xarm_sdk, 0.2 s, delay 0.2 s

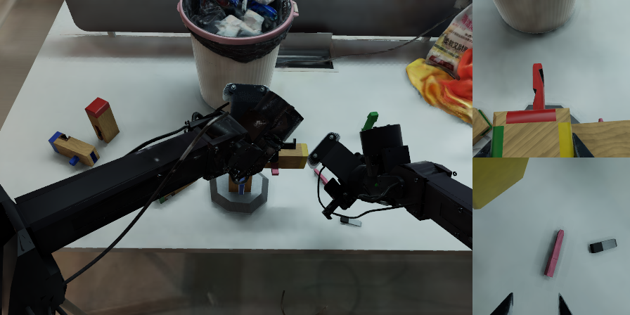R 404 -180 90, 51 23 -83, 71 -66 25, 29. L 419 16 187, 71 5 -70, 6 -100 -1, 48. Camera -2 12 716, 58 2 -81, 6 -100 2
right.set_servo_cartesian([404.0, -179.9, 89.6, 162.9, -30.2, 56.0])
right.set_gripper_position(280)
left.set_servo_cartesian([419.3, 15.7, 186.6, -179.6, -45.4, 3.1])
left.set_gripper_position(463)

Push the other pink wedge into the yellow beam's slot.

right.set_servo_cartesian([419.2, -189.4, 81.6, 174.1, -21.7, 41.6])
right.set_gripper_position(273)
left.set_servo_cartesian([419.3, 15.7, 186.6, -179.7, -45.4, 3.1])
left.set_gripper_position(329)
